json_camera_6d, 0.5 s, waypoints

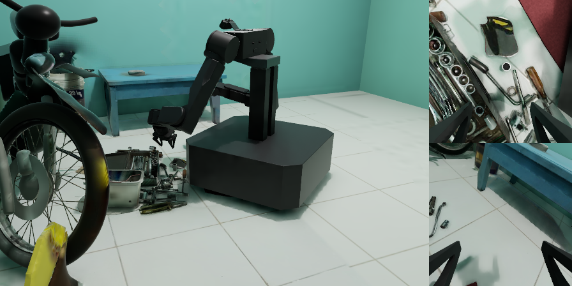R -108 -296 2394, -79 17 60, 42 -57 71, 99. L -253 12 2048, 14 77 62, 91 15 -39, 69. Base. Camera 879, 0 -94 -34
{"right": {"position": [-0.108, -0.296, 2.394], "rotation": [-0.458, -0.803, -0.380, 0.415, -0.572, 0.708], "gripper": 0.099}, "left": {"position": [-0.253, 0.012, 2.048], "rotation": [0.396, -0.621, 0.677, 0.908, 0.153, -0.391], "gripper": 0.069}, "base": [0.000, 0.000, 0.000]}

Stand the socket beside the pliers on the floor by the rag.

{"right": {"position": [-0.108, -0.296, 2.394], "rotation": [-0.458, -0.803, -0.381, 0.415, -0.572, 0.707], "gripper": 0.099}, "left": {"position": [-0.251, 0.014, 2.046], "rotation": [0.397, -0.618, 0.678, 0.907, 0.152, -0.393], "gripper": 0.070}, "base": [0.000, 0.000, 0.000]}
